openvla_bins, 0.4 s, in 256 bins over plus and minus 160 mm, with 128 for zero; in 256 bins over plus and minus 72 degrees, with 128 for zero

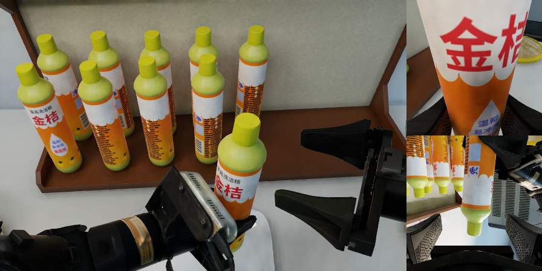R 102 34 356, -88 -19 44, -45 64 -62, 84. L 44 99 457, 82 -13 56, 51 62 -60, 42. Camera 550, -1 -69 -72

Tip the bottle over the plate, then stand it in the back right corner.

128 128 128 128 128 128 215 128 127 126 129 128 127 0
